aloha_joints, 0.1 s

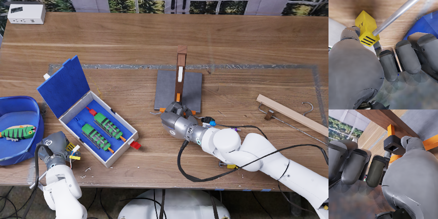R joints -27 -47 -54 -123 -125 35 7, 537 -1 116, 95 -10 -30, -11 -99 0, 25, tips -71 -144 225, -70 -179 228, -35 -148 128, -15 -150 123, 1 -156 118. L joints 84 38 4 -133 64 53 -35, 415 358 49, 6 -7 -100, 67 74 -1, 32, tips -58 150 220, -58 191 221, -27 155 120, -5 155 118, 13 161 109. Camera 53 51 1195, 40 -1 -92, -1 -100 0
[1.460, 0.659, 0.077, -2.326, 1.114, 0.918, -0.606, 0.33, -0.058, 0.150, 0.220, -0.058, 0.191, 0.221, -0.027, 0.155, 0.120, -0.005, 0.155, 0.118, 0.013, 0.161, 0.109, -0.471, -0.824, -0.937, -2.154, -2.176, 0.605, 0.122, 0.26, -0.071, -0.144, 0.225, -0.070, -0.179, 0.228, -0.035, -0.148, 0.128, -0.015, -0.150, 0.123, 0.001, -0.156, 0.118]

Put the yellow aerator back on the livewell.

[1.460, 0.659, 0.077, -2.326, 1.114, 0.918, -0.606, 0.00, -0.058, 0.150, 0.220, -0.058, 0.191, 0.221, -0.027, 0.155, 0.120, -0.005, 0.155, 0.118, 0.013, 0.161, 0.109, -0.464, -0.820, -0.938, -2.141, -2.178, 0.604, 0.114, 0.00, -0.071, -0.144, 0.225, -0.070, -0.179, 0.228, -0.035, -0.148, 0.128, -0.015, -0.150, 0.123, 0.001, -0.156, 0.118]
